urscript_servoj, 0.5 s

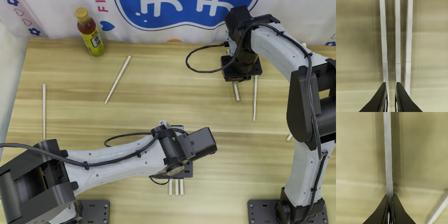R joints 16 121 89 -59 -1 10, 374 -169 20, -3 0 -100, 11 -99 -1, 5. L joints -67 95 57 -48 1 -66, 111 16 32, 1 -6 -100, -1 -100 6, 12. Camera -17 27 854, 33 0 -94, 0 -100 0
servoj([0.2817, 2.1139, 1.5546, -1.0342, -0.0122, 0.1694]) # right
rq_move(242) # right
servoj([-1.1673, 1.6627, 0.9909, -0.8431, 0.0096, -1.1592]) # left
rq_move(224) # left

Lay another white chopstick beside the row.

servoj([0.5006, 1.8344, 1.3922, -1.0675, -0.0234, 0.4207]) # right
rq_move(255) # right
servoj([-0.8365, 1.5721, 1.0427, -0.9337, 0.0082, -0.6832]) # left
rq_move(193) # left
